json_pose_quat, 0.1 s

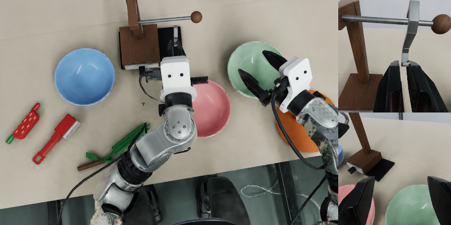R 346 -166 146, 80 52 -29, 51 -85 -12, 59. L 395 -16 173, 99 -7 -14, -6 -99 9, 7. Camera 146 27 816, 19 -2 -98, -12 -99 0
{"right": {"position": [0.346, -0.166, 0.146], "rotation": [0.206, -0.781, -0.180, -0.561], "gripper": 0.059}, "left": {"position": [0.395, -0.016, 0.173], "rotation": [0.052, 0.755, 0.006, 0.654], "gripper": 0.007}}

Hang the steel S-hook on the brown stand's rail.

{"right": {"position": [0.346, -0.166, 0.145], "rotation": [0.205, -0.781, -0.179, -0.561], "gripper": 0.060}, "left": {"position": [0.413, -0.020, 0.171], "rotation": [0.055, 0.743, 0.001, 0.667], "gripper": 0.000}}
